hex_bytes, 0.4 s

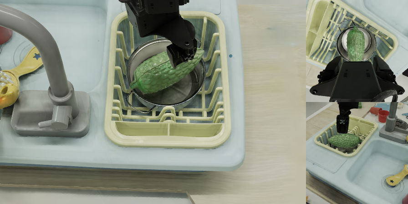R 20 463 316, 9 99 7, -49 -1 87, 55. Camera 600, 1 89 45, 100 -1 0

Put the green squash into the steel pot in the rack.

done
